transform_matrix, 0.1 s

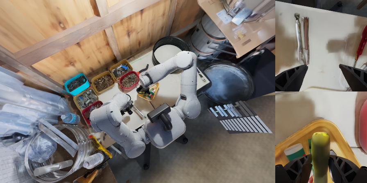R 321 -109 83, 0 4 -100, 100 -1 0, 29. L 235 121 134, -13 -2 -99, -18 98 0, 56. Camera 27 151 1258, 26 -16 -95, -53 -85 0
right matrix: 0.015 1.000 0.003 0.321 0.999 -0.015 0.041 -0.109 0.041 0.002 -0.999 0.083; gripper: 0.029
left matrix: -0.974 -0.182 -0.134 0.235 -0.181 0.983 -0.024 0.121 0.136 0.001 -0.991 0.134; gripper: 0.056

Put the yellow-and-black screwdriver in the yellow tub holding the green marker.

right matrix: 0.016 1.000 -0.005 0.318 0.999 -0.016 0.038 -0.109 0.038 -0.006 -0.999 0.063; gripper: 0.000
left matrix: -0.974 -0.182 -0.134 0.235 -0.181 0.983 -0.024 0.122 0.136 0.001 -0.991 0.134
